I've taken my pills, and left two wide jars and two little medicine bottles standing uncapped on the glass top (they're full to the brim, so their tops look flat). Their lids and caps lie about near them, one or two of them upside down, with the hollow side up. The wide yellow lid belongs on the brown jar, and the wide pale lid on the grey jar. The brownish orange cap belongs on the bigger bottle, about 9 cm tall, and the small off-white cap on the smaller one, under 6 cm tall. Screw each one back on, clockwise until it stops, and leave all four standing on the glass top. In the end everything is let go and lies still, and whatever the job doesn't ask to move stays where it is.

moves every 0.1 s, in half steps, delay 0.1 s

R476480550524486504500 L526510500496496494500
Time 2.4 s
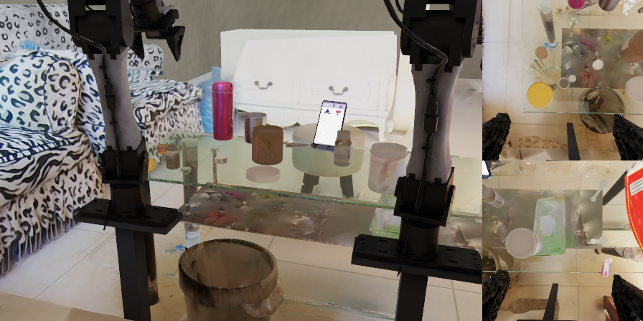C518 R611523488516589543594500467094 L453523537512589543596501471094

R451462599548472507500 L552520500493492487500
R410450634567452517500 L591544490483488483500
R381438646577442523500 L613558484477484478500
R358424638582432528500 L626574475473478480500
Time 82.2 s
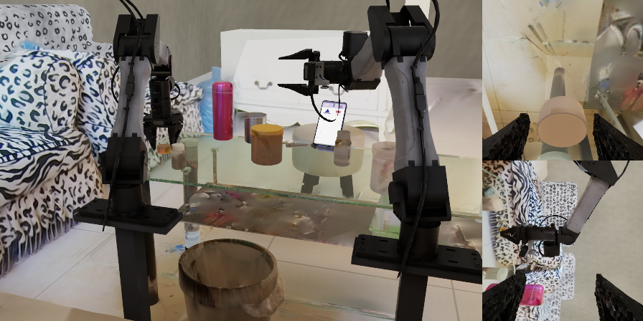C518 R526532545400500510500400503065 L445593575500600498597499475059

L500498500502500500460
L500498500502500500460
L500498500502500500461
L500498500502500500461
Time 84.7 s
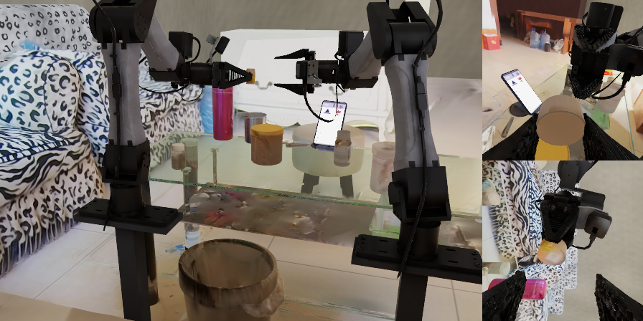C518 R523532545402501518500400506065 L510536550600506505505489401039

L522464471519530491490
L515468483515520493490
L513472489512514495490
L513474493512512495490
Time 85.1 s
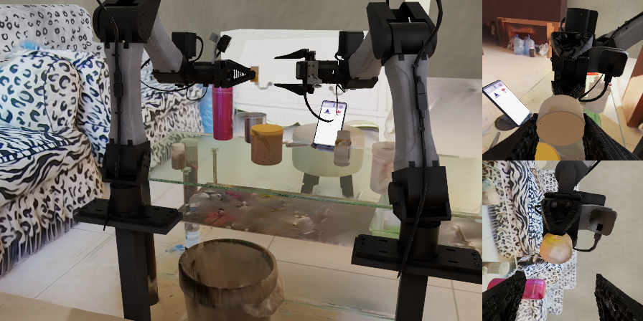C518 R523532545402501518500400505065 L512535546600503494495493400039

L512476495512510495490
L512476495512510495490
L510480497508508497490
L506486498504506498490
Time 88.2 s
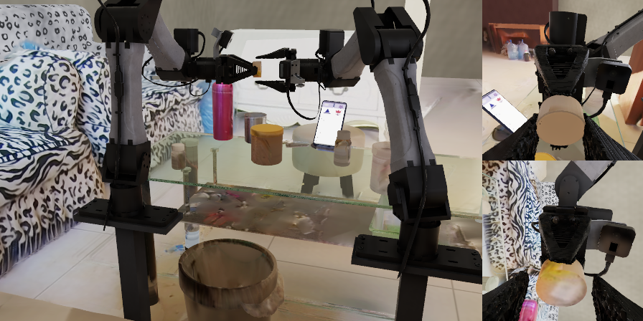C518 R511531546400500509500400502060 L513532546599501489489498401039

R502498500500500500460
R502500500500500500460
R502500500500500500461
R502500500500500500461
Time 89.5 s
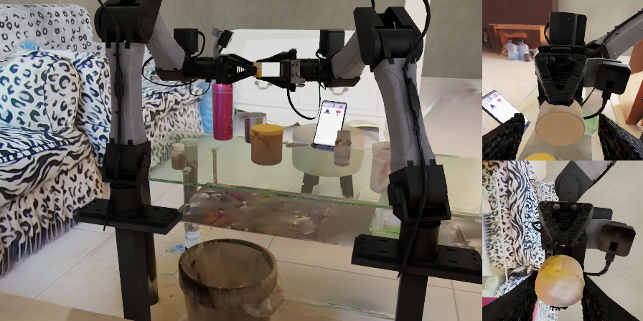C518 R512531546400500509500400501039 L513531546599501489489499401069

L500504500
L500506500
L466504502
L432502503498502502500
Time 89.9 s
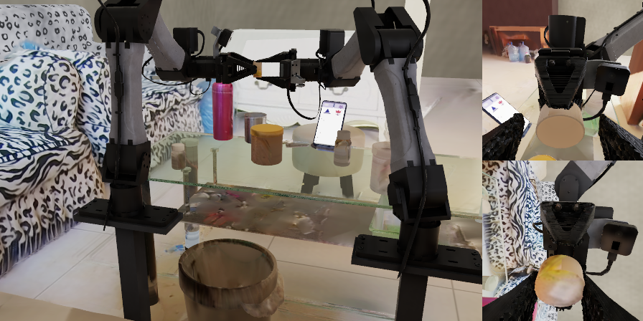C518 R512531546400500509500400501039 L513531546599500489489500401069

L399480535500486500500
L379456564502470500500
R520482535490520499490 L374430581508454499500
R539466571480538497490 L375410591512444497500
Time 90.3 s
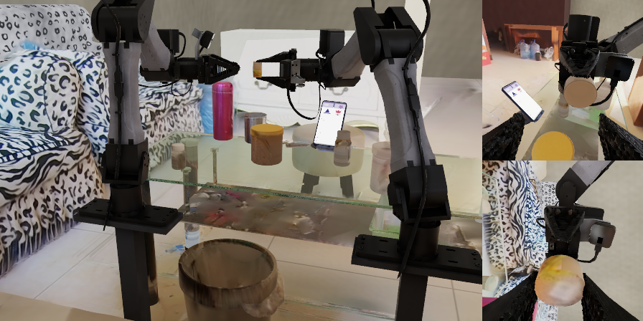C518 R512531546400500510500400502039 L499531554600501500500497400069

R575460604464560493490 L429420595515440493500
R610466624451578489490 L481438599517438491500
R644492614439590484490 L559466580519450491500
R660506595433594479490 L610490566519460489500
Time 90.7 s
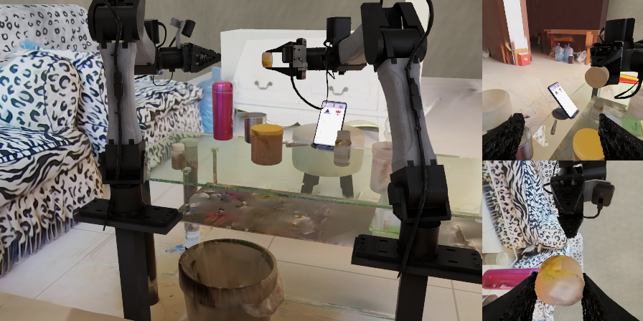C518 R521526560406506533499401517039 L489524567596498527527501404069

R670518558432592475490 L637514548515468489500
R677512526434590471490 L638530540509466489500
R681508487436584467490 L631534523507464488500
R681504457436580465490 L626530509509462489500
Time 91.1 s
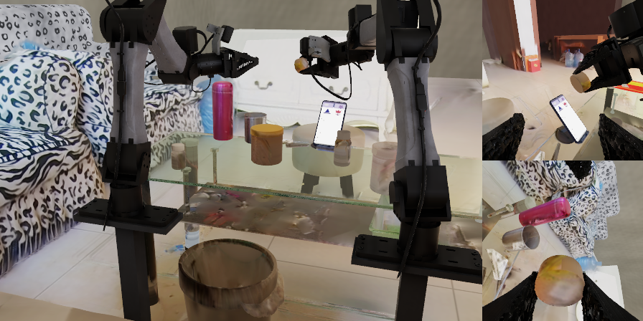C518 R546533572430534563503414550039 L514529569594494534534503406069

R676502424436572463490 L621530492511462489500
R667502401439568462490 L616530480511462487500
R655502375439562462490 L605534465509462487500
R646496356439556462490 L597534455509462489500
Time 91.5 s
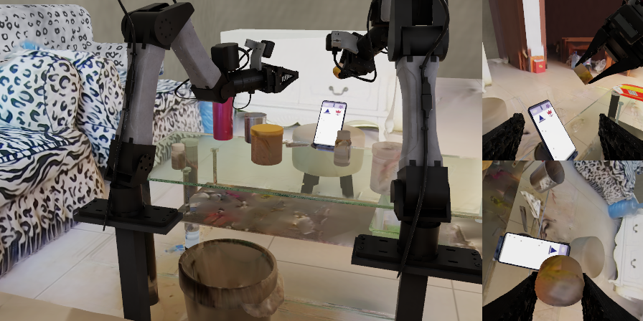C518 R572536566462565566512433573039 L539537562590491542542500409069

R633488341441550462490 L584540440507460490500
R624480330441546462490 L575544433505460490500
R579492321437532461490 L549574435498456500500
R537500320433518461490 L528600444493454508500
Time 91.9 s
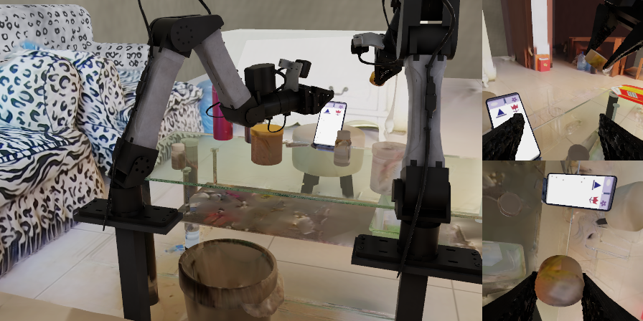C518 R592538547489587548521455587039 L559548545586491550551498414069

R459510375450494468490 L494626468491450519505
R396512433469474478490 L475640486490452527505
R358514472485462487490 L483606517497458520500
R355522482491460491490 L501566536501466508500
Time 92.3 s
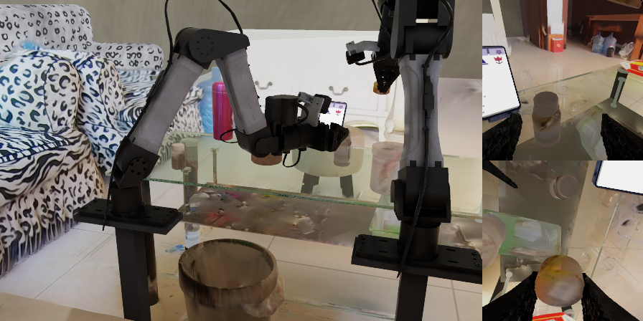C518 R585542534499596527512474596039 L563571534577507563563499423073

R393524478492470493490 L507536547506476502500
R421522478492478493490 L511514543506484496500
R463510485496488494490 L504498532506490496500
R489500491500496494490 L502490524506492494500
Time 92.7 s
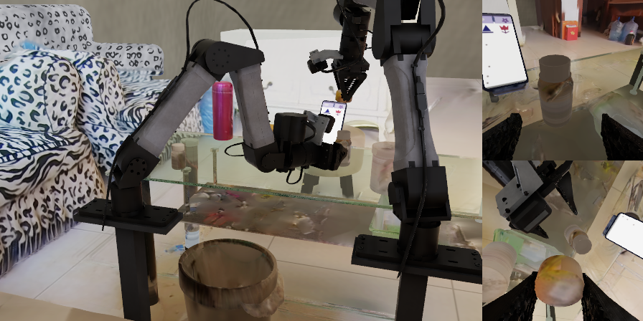C518 R565546531495598520493480598039 L563582537570513570570502429073

R504500494 L500482522506492494500
R506500494 L502478522508494495500
R506500494 L502480522508494495500
R506500494 L503480520506494494500
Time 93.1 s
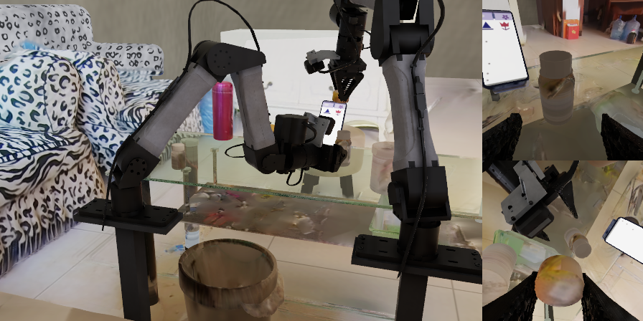C518 R564547530496598520492480598039 L563583537570513570571502429073

R504496496 L499482518506494494500
R502492496 L497488516504496496500
R500488500 L497494510
R498486500 L500500504
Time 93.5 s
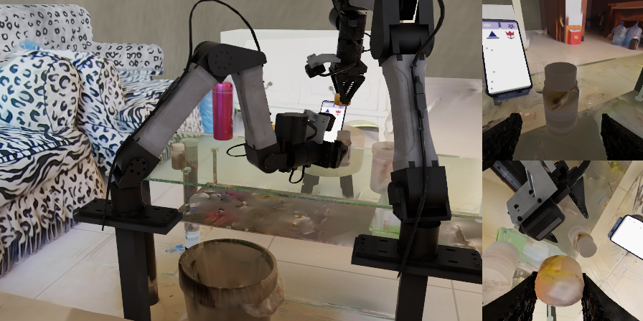C518 R565548530498598518492482598039 L563580539569509572572502431073

R498486500
R498488500
R500492500
hold
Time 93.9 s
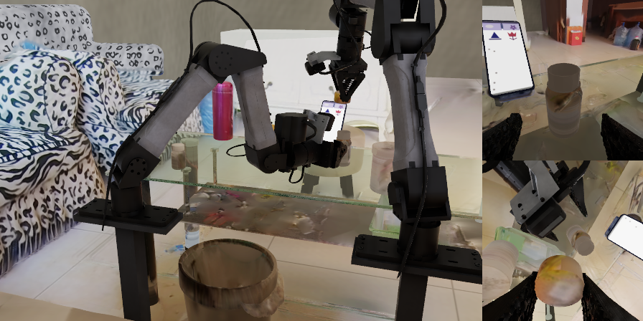C518 R564546530498598520492480598039 L563580540568509573573502431073

R500504502
R500504502
R500504502
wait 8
L511516511500498500500
L523530522
L532532532502496498500
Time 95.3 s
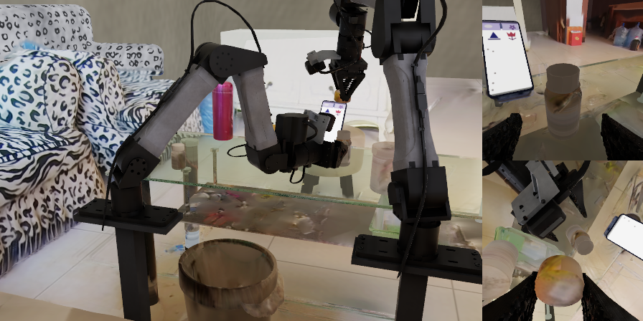C518 R564546530498598520492479598039 L565581541568508573573502431073

L529522538502496496500
L521506538502494494500
L514498535502494494500
L504498524502496498481
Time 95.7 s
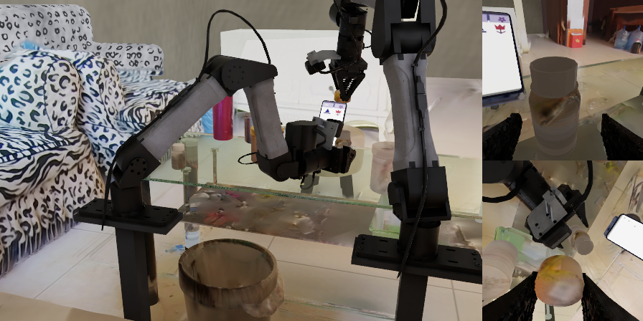C518 R564546530498598520492479598039 L570585544568506573573501432073

L497504516500498500481
L493508510500498502490
L493506510
L493506508
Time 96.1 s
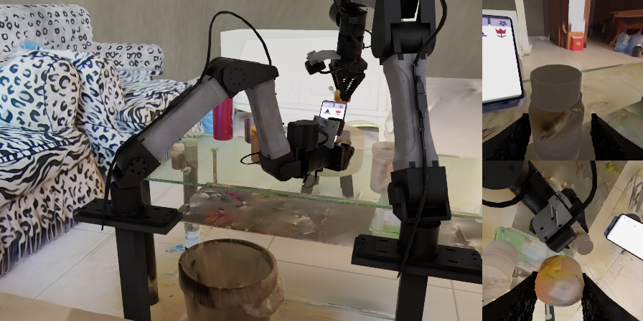C518 R564546530498598520492480598039 L571584546567504574574500433055

L493504508
L493504508500498502460
L496504504500498502460
L498504500500500502460
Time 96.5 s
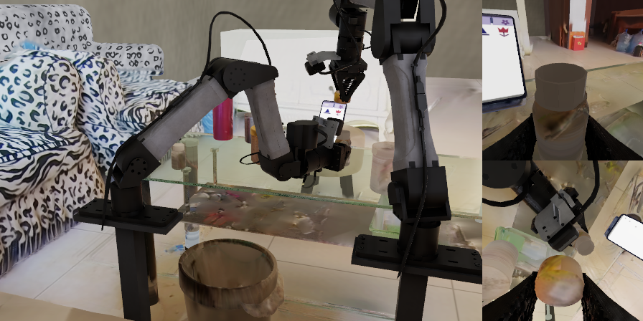C518 R564547530498598520492480598039 L571585547567504574574500433043

L500504500500500502460
L500504498500500502460
L498490496
L494478494500500500490
L489472485500500498490
L482466477502498496490
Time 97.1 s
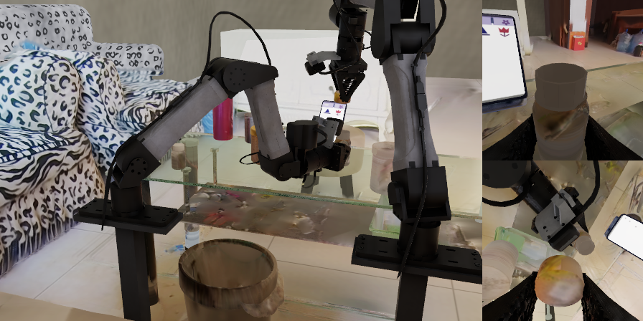C518 R564547530498598520492480598039 L571585548567504574574501433042

L474466466
L473466458
R497520520498500500490 L473468456
R495542542494500500490 L475472450
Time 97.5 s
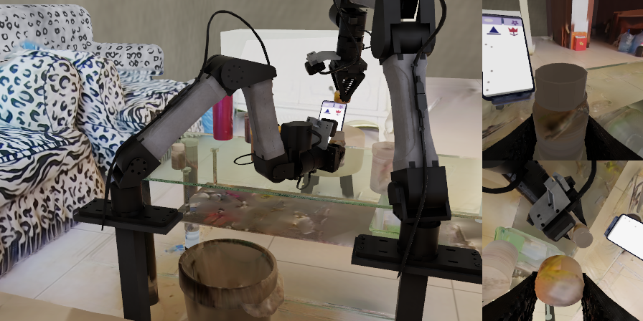C518 R564547530498598520492480598039 L566585545566504575575501434042

R495574546486500499490 L481478459
R495594538480500499490 L486484465500502498490
R497594514476500498490 L490494473
R500580504478500498490 L490504475498502504490
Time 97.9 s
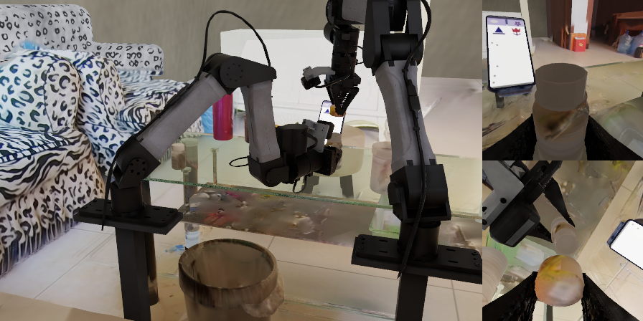C518 R564559537499599513491487599039 L563585541566503575575500434042

R500546498486500499490 L494502477
R500520496492500499490 L495502480
R498502496 L497502482
R498496494 L497502482
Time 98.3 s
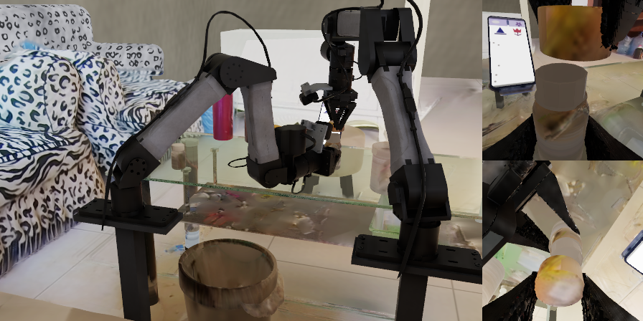C518 R563567538500600506491494599039 L563585540566502575575500434042

R501500492 L497502482
R501502490 L497502484
R501502490 L499502490
R501502490 L500502496
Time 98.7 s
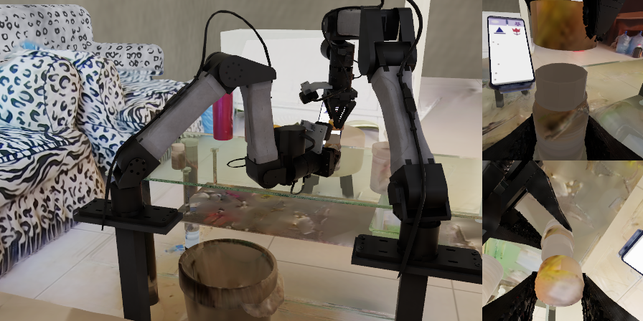C518 R563566538499600507492493599039 L562585538566503575575500434042

R501502490
R501502490
R501502490
R501502492
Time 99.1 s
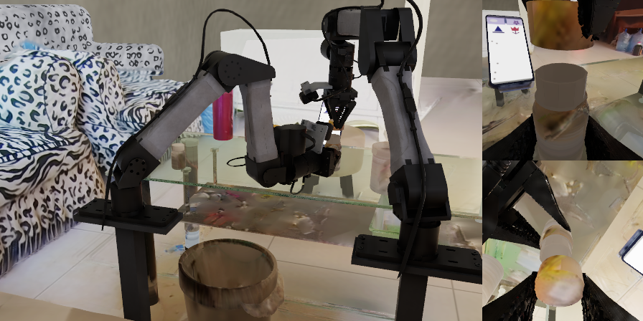C518 R563566538500600507492493599039 L562585538566504575575501433042

R501502492
R500502496
hold
hold
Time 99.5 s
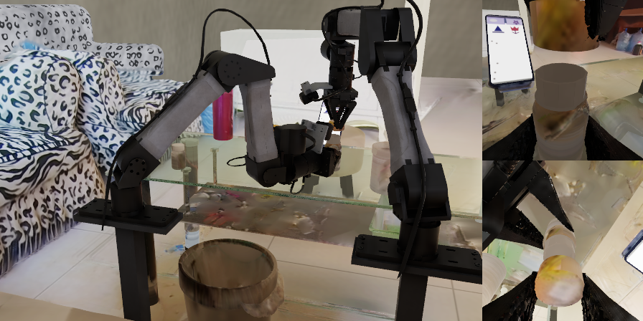C518 R564566537500600506492494599039 L562585538566504575575501433042

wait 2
R492506499
R486510497
R488510497
R490508499
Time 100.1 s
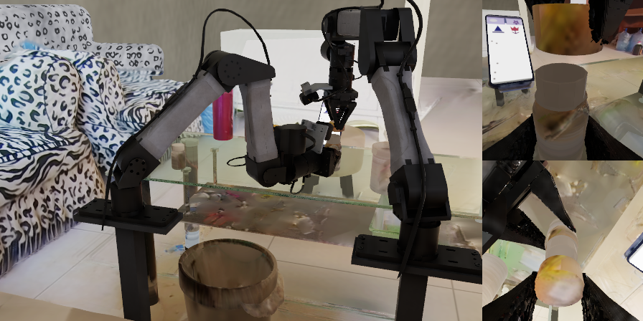C518 R564567537500600505492495600039 L562585538566504575575501433042

R490500505
R491498507
R491498507
R491498507
R493496508
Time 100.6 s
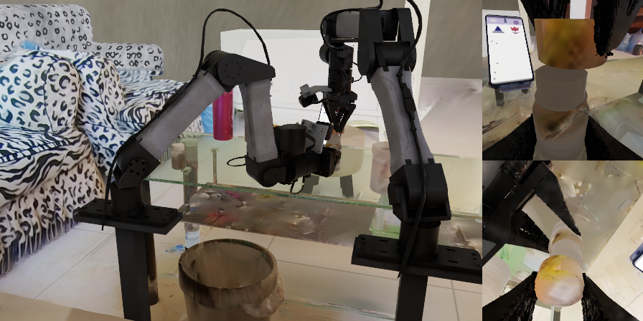C518 R563568536500600502492498600039 L562585538566504575575501433042

R495494510
R497492508
R500492506
R500492502
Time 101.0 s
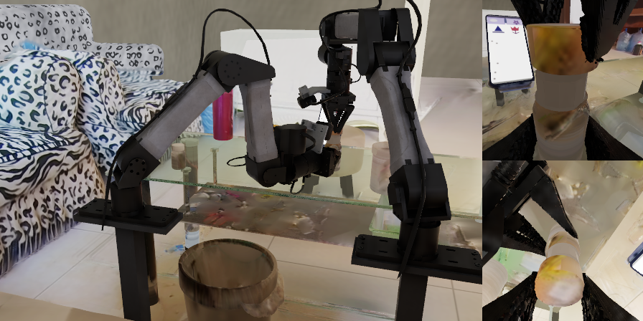C518 R562569537500600504492496600039 L562585538566504575575501434042

R500492500
R500492498
R500492498
R500492498
R500492500
R500492500
R500492500
R500492500
R500494500
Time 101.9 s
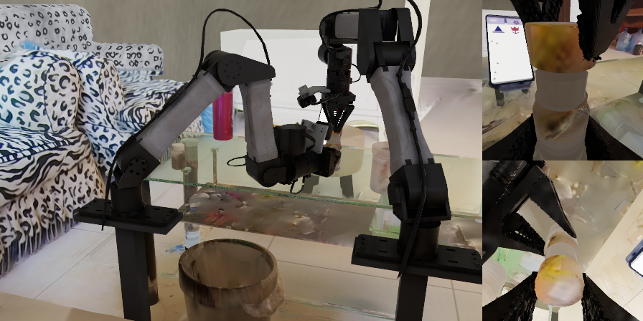C518 R562568537500600505492495600039 L562585538566504575575501434042

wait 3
R496506498496498500490
R494514498
R494520498494498500490
R496528498492498499490
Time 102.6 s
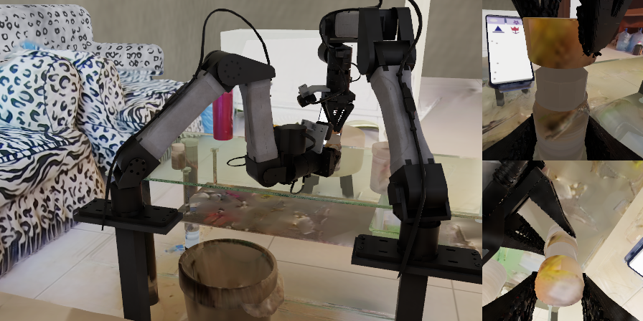C518 R562568537500600505492495600039 L562585538566504575575501434042

R498534498490498499490
R498542498488500499490
R499556492482500497490 L500506498
R501568484478500496490 L498510498
R501576480474500496490 L496514496
R504580476472500496490 L494520494
